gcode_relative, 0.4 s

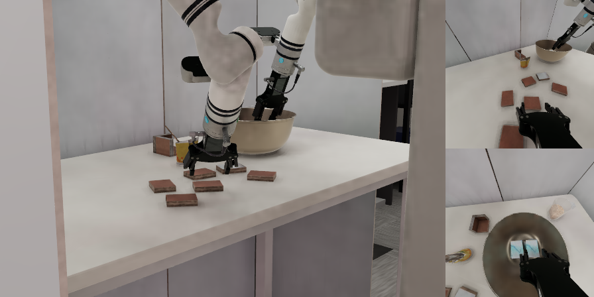R 457 -256 82, 40 -4 -91, -10 -99 0, 46. L 277 120 52, 58 -41 -70, -58 -81 -1, 63. Camera -524 913 326, 68 -70 -21, -72 -70 0

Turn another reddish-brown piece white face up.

T1 G91 G1 X0.0 Y-1.3 Z0.2 A0.0 B0.0 C0.0 S45.3
T2 G91 G1 X15.5 Y-11.0 Z-14.4 A0.0 B0.5 C-0.5 S62.6
